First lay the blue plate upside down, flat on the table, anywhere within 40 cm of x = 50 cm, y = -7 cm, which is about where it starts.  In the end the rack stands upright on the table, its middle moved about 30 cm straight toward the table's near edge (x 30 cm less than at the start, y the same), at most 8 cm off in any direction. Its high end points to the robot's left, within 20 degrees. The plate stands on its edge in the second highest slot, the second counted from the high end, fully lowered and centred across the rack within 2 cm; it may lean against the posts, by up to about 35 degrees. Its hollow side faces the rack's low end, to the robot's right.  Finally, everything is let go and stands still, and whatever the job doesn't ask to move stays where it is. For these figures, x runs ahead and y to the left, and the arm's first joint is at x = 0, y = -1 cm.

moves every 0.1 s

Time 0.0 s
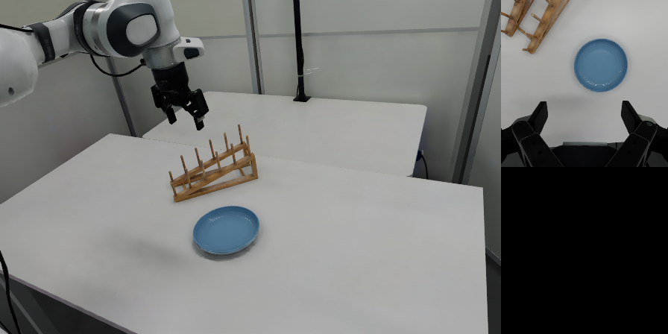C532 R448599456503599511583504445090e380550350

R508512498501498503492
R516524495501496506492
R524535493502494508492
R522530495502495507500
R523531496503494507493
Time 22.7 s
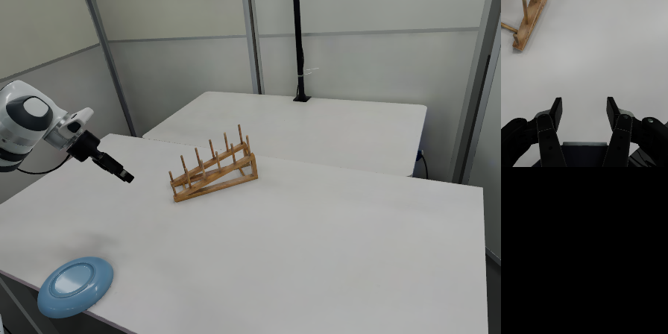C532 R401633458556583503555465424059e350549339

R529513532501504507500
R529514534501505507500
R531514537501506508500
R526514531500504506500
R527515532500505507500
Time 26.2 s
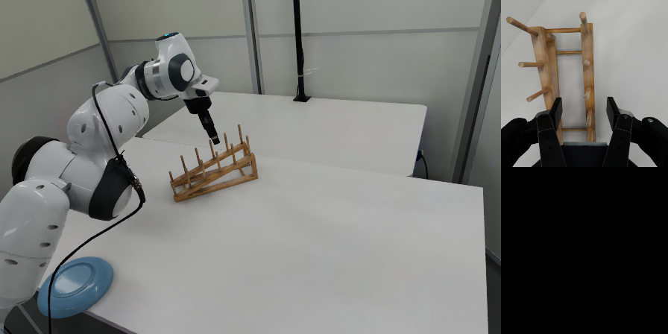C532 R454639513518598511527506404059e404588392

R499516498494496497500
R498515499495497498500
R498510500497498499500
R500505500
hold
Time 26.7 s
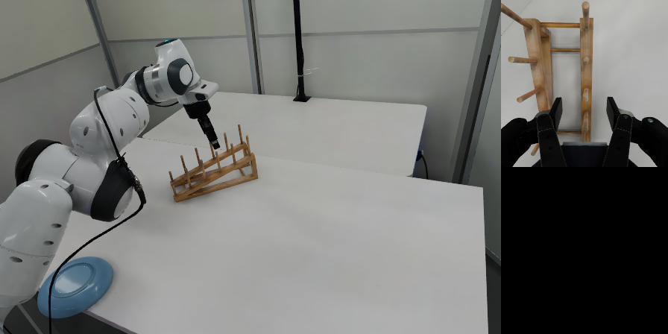C532 R453644513520598507531500405059e403591395

R502497498
R501497498
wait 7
R498500499
R498500499
R498500499
R498500499
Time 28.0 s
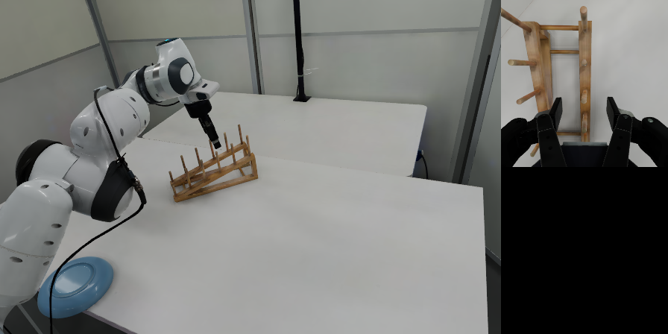C532 R454643513520598507530500405059e404591395

R498500499
hold
hold
hold
hold
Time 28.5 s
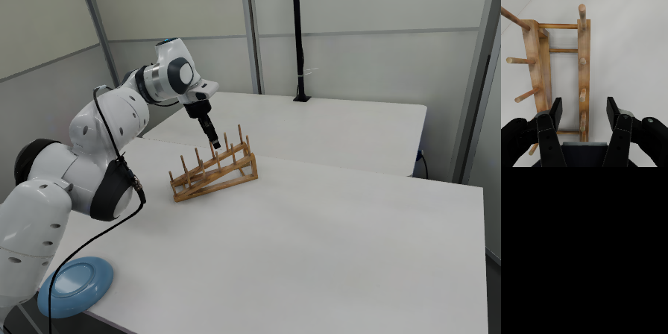C532 R454643512520598506531500405059e404590394

R500500502
R500500502
R499514502501501500491
R499528502501501500492
R499540502501501500487
R500544501500501500495
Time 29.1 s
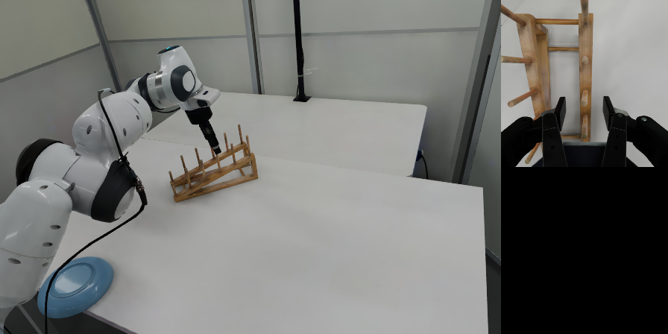C532 R453650513519598507531500405048e405590393

R500533500500501500495
R501526501500501499495
R502521503
R503516504501500498489
R504513504501500498494
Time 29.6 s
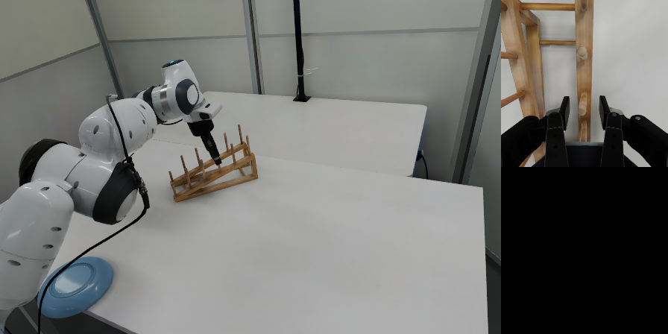C532 R452659512518598506531500405038e407590392

R505509504501501498460
R505505504501501498466
R505503504501501498466
R505503505501501498475
R505503504501501498490
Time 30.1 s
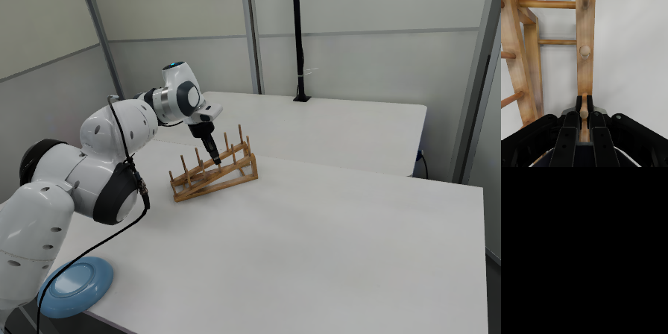C532 R452660512518598506531500405009e407590392

R504503505501501498492
R504503505501501498492
R504503504501500498492
R504503504
R503503503
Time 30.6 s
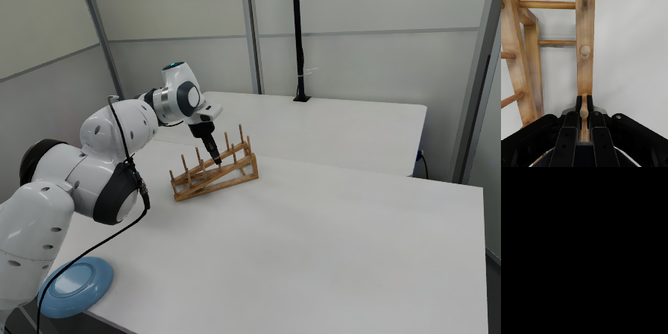C532 R453660512519598507530501405009e407590392

R503503503
R502503502
R501495502
R501488501
R501480501
R501473501
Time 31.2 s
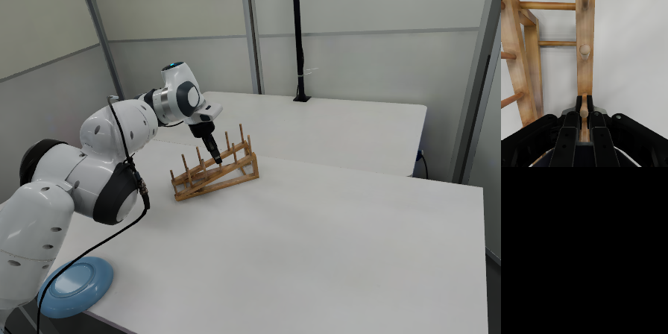C532 R453659513520598507530501405009e407590392

R501473501
R500477499
R499482497
R498485496
R498486496
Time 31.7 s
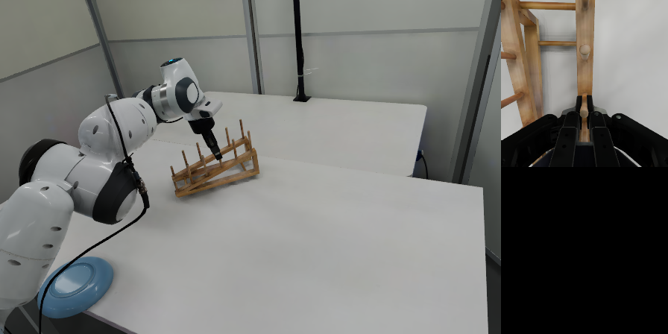C532 R454657514520598508529502404009e407590392

R498486496
R498487497
R498491498
R499495499
hold
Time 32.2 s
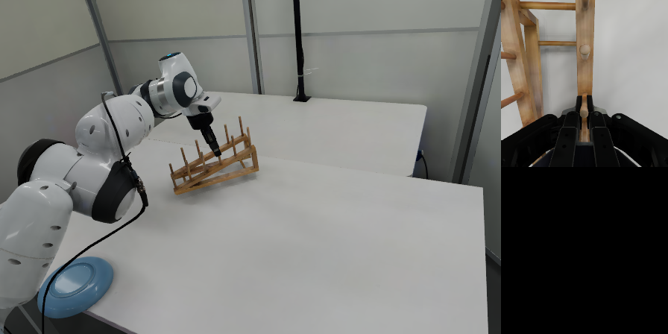C532 R454653513521598507530500405009e406590393

hold
R498502500
R498503500
R498502500
R498502500
R499502500
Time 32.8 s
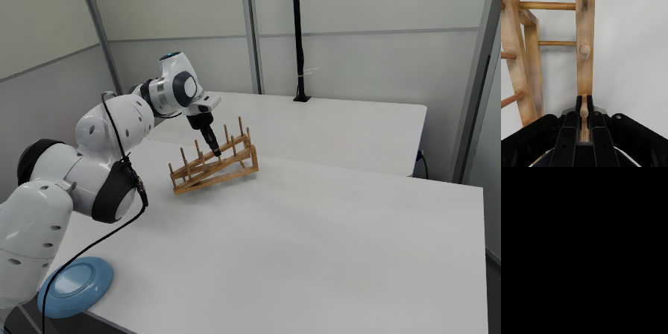C532 R454653513520598507530500405009e406590393

R499502500
hold
hold
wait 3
R495499495500492500492
R489498490500484499492
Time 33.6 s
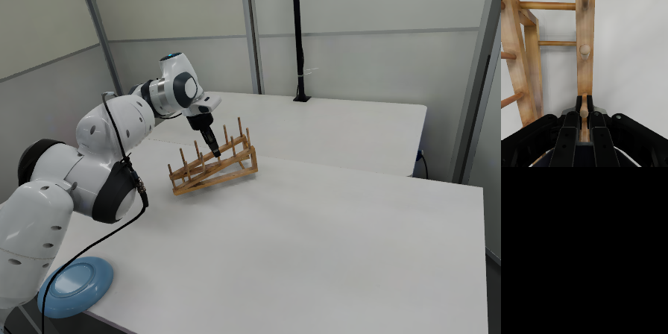C532 R453654513519598507534500406009e406589392

R484497485500478499492
R481494479500475499492
R479492475500473498492
R478492473499473498492
R478493472499473497492
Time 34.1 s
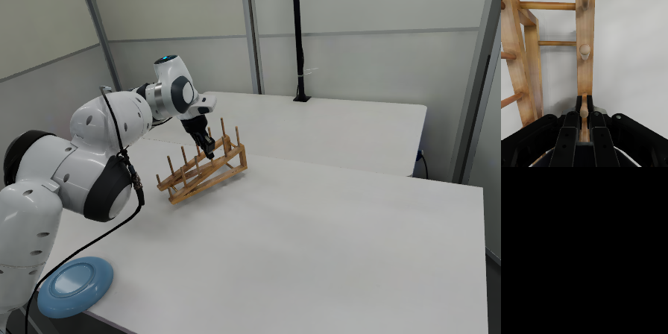C532 R447653509515598513561502421009e409581383

R478494472499473497492
R478495472500472497492
R478495473500472497492
R479495473500472497492
R479495473500473497492
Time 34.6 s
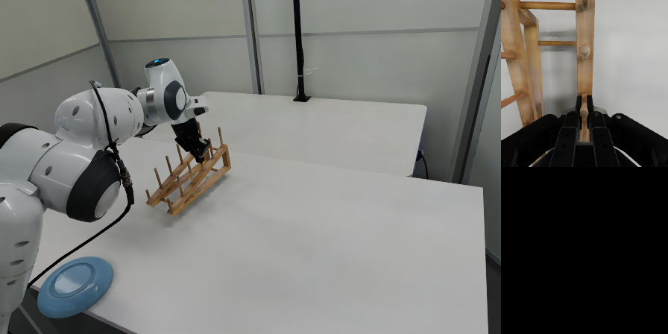C532 R439651502509598517585501447009e409572373

R479494474500473497492
R479494475500473497492e485474473
R479494476500473497492e484475474
R480494476501473497492
R480494476501473497492
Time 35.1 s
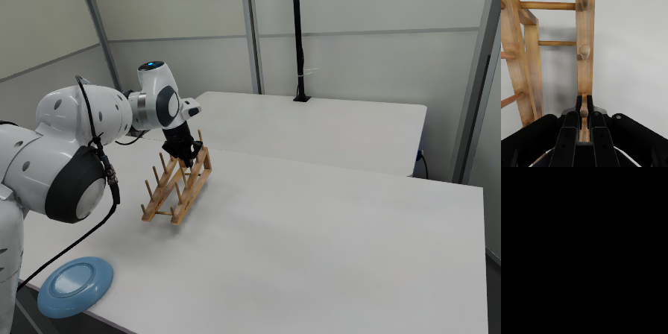C532 R431650495503598519598502479009e408566366

R481496476501473497492
R482498477501473497492
R482500478501473497492
R482500479501473497492
R482500480502473497492
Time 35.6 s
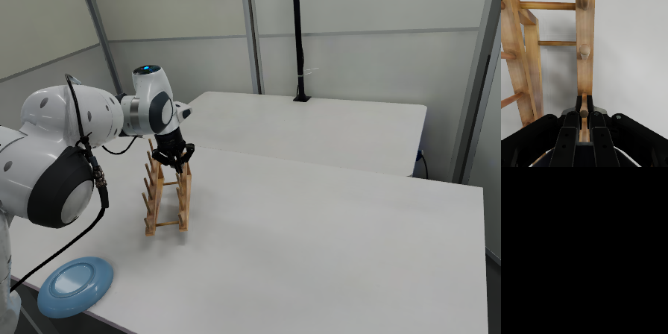C532 R424651488496598519599502514009e407563359

R482500481502473497492
R482500481502474497492
R482501481502474497492
R482501482502474497492
R482500483502473497492e492491486
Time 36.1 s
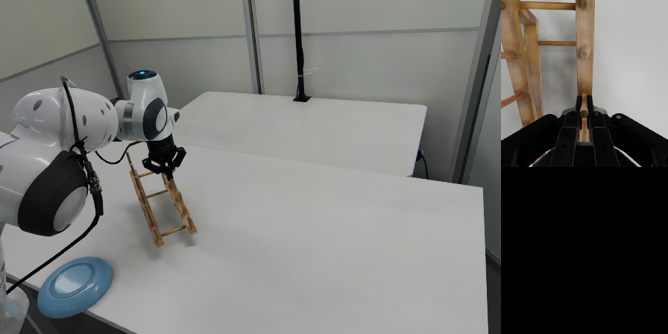C532 R417652481490598518589501546009e407561353

R482500483501473498492e494493487
R482500483501473498492
R483500482501473498492
R482500481500474498492
R482500481500474499492
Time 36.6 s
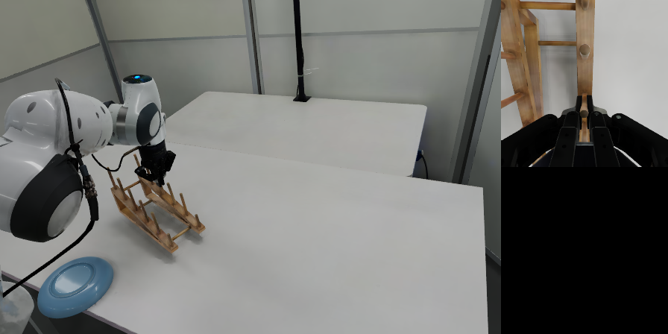C532 R410653475486598515568499573009e407560349

R482501483500477500492
R483502484500481500492
R489506489500487500492
R494509493501492500492
R498510496501495499492
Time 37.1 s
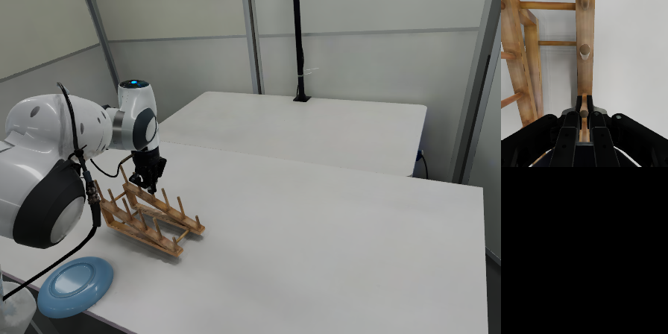C532 R405655470482598511553501585009e409560347

R500509499501497499492
R502509502502498498492
R503509504502499498492
R504510505502499497492
R504510506502499497492
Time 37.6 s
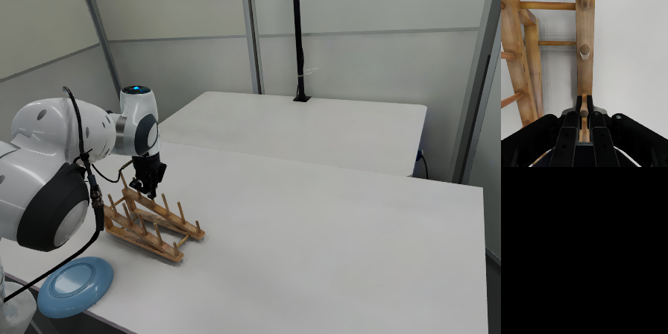C532 R404659469481598510552502585009e410561347

R503507507502499497492
R502504507502499498492
R502502508503499498492
R503501508503499498492
R503501508503499498492
